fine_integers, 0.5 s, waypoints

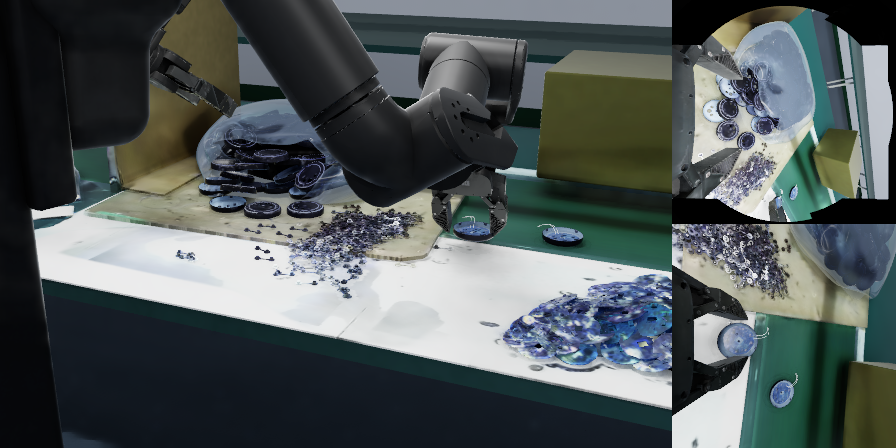R 525 -180 37, 49 24 -84, 45 -89 1, 63. L 366 227 184, 79 -11 -61, -15 -99 -1, 108. Camera -486 -850 485, 68 65 -35, 69 -72 0
52506,-17956,3743,-28153,-6765,-8425,6322,36637,22682,18412,27592,-2160,13635,10800

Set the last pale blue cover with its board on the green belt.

62851,-14680,2765,-29102,-3877,-8821,2290,36637,22682,18412,27592,-2160,13635,10800
